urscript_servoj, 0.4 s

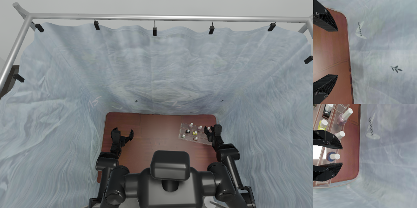R joints 27 -31 -9 -116 -38 39 -9, 387 -373 138, 71 -1 -70, -1 -100 0, 36. L joints 36 23 13 -135 24 39 -3, 377 288 226, 81 -15 -56, -18 -98 1, 105. Camera 28 54 1486, 40 -1 -92, -3 -100 0
servoj([0.4797, -0.5422, -0.1611, -2.0320, -0.6583, 0.6786, -0.1501]) # right
rq_move(167) # right
servoj([0.6249, 0.3954, 0.2218, -2.3546, 0.4152, 0.6807, -0.0586]) # left
rq_move(0) # left

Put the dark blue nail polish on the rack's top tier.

servoj([0.5729, -0.5815, -0.2406, -2.2094, -0.7002, 0.7152, -0.1453]) # right
rq_move(166) # right
